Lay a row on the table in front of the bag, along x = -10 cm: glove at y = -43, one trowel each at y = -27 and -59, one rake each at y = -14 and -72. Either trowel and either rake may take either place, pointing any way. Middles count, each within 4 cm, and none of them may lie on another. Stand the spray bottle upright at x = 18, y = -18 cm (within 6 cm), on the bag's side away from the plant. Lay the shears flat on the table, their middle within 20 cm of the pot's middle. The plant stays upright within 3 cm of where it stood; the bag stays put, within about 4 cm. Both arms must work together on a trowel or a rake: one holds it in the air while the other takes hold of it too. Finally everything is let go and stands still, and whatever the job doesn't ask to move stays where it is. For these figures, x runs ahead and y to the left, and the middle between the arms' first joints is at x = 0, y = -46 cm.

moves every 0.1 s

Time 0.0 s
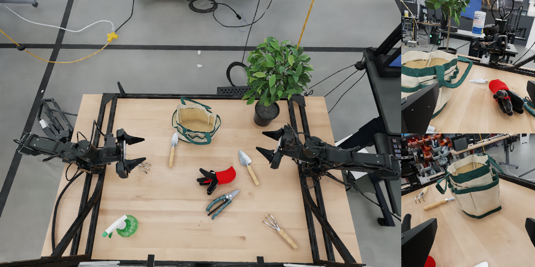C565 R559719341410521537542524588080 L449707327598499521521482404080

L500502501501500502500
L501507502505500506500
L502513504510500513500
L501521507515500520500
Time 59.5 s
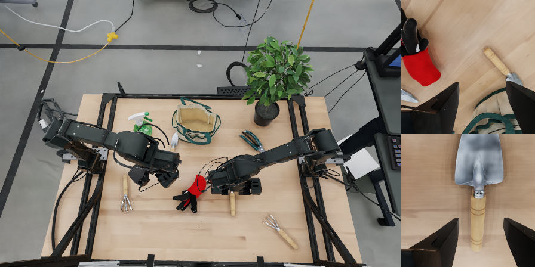C565 R534745293501598478600499500040 L465710313512598514429499570042

L510531517494480502500
L513556531490463505500
L509570540488454507500
L503566538488456506500
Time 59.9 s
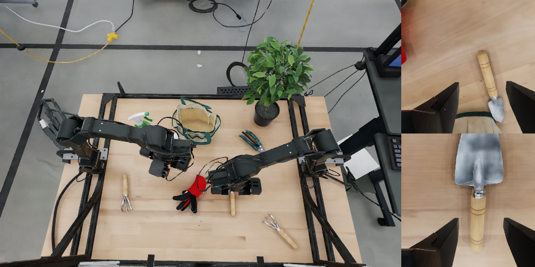C565 R534745293501598478600499500040 L468731325501600505404500527042

L498545527492470504500
L498520511496487502500
L499505502
hold
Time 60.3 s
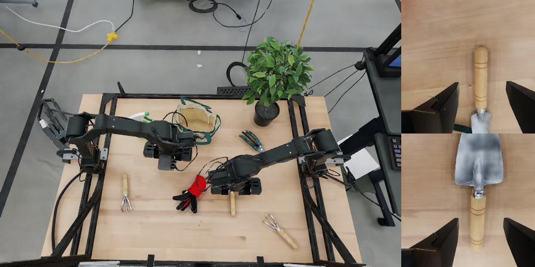C565 R534745293501598478600499500040 L468739330499600499400499508042

hold
hold
R503499494500498501500
R514497478499492500500
R531494458499483500500
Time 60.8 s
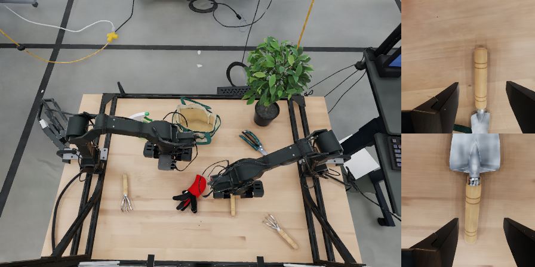C565 R538744287501597477600500507040 L468739330499600499400499508042

R548492444499475499500
R560492440499471499500
R569492444499469499500
R573493454499470499500
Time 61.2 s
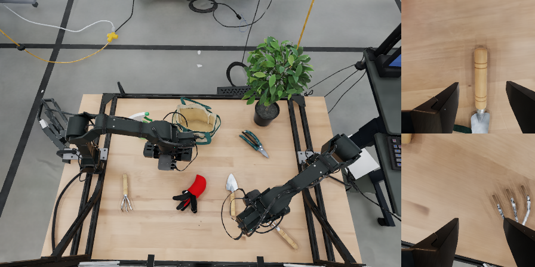C565 R563740265511597478589500545040 L468739330499600499400499508042

R568493466499473499500
R554495479499478500500
R534498489499486500500
R515500497500495499500
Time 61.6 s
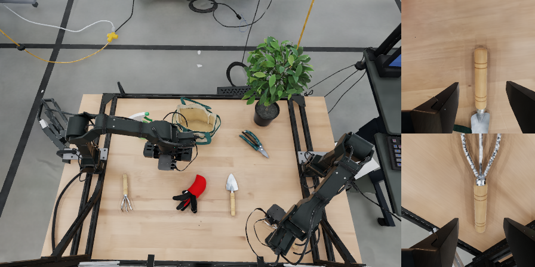C565 R581738257517597481575500567040 L468739330499600499400499508042

R503500500
hold
hold
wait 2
R500505500500499500500 L499505500
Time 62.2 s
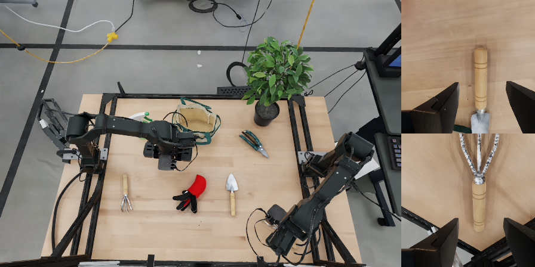C565 R582738257517597481574500567040 L468740330498600499400498508042

R500511501 L498510499
R501513501500498500500 L498513500
R501514501 L499513500
R501513501500498500500 L499512500
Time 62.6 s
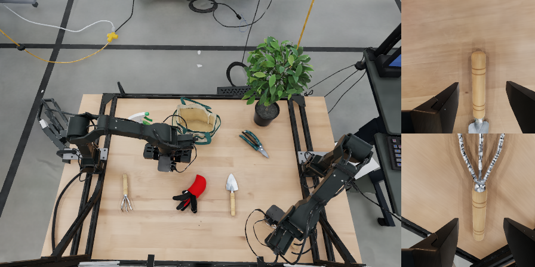C565 R582743257518597481573500568040 L467744329498600499400498508042

R502513501 L499512500
R502513500 L499512500
R501513500 L499513500
R502513499 L501513500
